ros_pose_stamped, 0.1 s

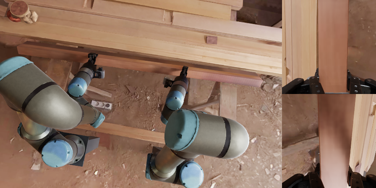R 520 -247 849, 72 -26 -64, 67 5 74, 47. L 510 266 816, 72 -2 -69, -69 -5 -72, 47. Camera 144 22 1863, 20 -4 -98, 16 -98 8
right_pose: {position: {x: 0.5202, y: -0.2465, z: 0.8489}, orientation: {x: 0.662, y: 0.618, z: 0.191, w: 0.378}}
right_gripper: {position: 0.0471}
left_pose: {position: {x: 0.5101, y: 0.2656, z: 0.8162}, orientation: {x: -0.664, y: 0.636, z: -0.290, w: 0.267}}
left_gripper: {position: 0.0468}

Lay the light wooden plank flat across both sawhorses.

right_pose: {position: {x: 0.5227, y: -0.2458, z: 0.8482}, orientation: {x: 0.658, y: 0.619, z: 0.197, w: 0.380}}
right_gripper: {position: 0.0063}
left_pose: {position: {x: 0.5131, y: 0.2655, z: 0.8162}, orientation: {x: -0.663, y: 0.633, z: -0.297, w: 0.269}}
left_gripper: {position: 0.0067}
